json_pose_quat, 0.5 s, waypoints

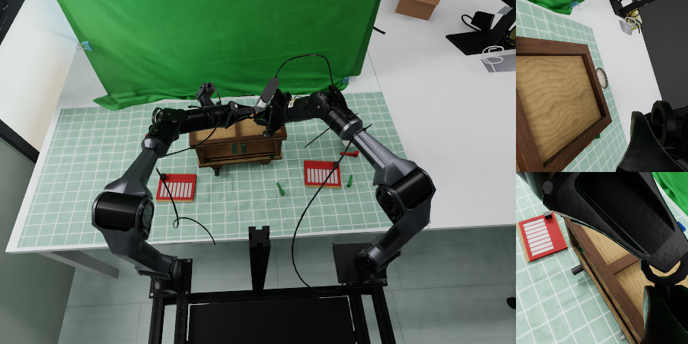R 367 10 284, 37 63 -68, 89 -45 7, 13. L 378 51 298, 39 -86 -32, -28 -44 85, 31. Camera -170 45 951, 48 -3 -88, -5 -100 1
{"right": {"position": [0.367, 0.010, 0.284], "rotation": [0.183, -0.774, -0.492, -0.354], "gripper": 0.013}, "left": {"position": [0.378, 0.051, 0.298], "rotation": [0.527, 0.813, -0.013, 0.247], "gripper": 0.031}}

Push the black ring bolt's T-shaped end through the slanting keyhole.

{"right": {"gripper": 0.000}, "left": {"position": [0.378, 0.048, 0.297], "rotation": [0.526, 0.813, -0.017, 0.248], "gripper": 0.028}}
